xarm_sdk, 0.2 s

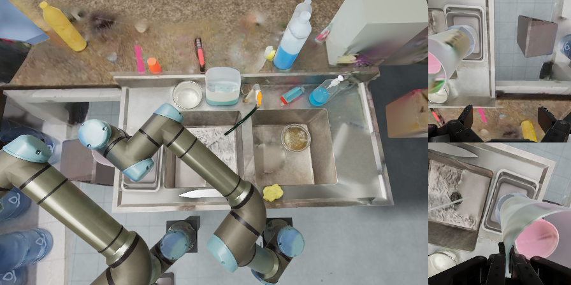R 397 399 718, 15 10 -98, -26 96 6, 6. L 374 662 862, 42 0 -91, 0 100 0, 87. Camera 188 77 1575, 24 -1 -97, -2 -100 0
right.set_servo_cartesian([396.9, 399.4, 717.9, 176.5, 9.6, -165.7])
right.set_gripper_position(55)
left.set_servo_cartesian([373.9, 661.8, 862.0, -179.8, 24.7, -179.8])
left.set_gripper_position(849)

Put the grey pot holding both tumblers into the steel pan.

right.set_servo_cartesian([396.7, 406.0, 710.3, 176.6, 9.5, -165.6])
right.set_gripper_position(0)
left.set_servo_cartesian([374.0, 661.7, 862.0, -179.8, 24.8, -179.8])
left.set_gripper_position(850)
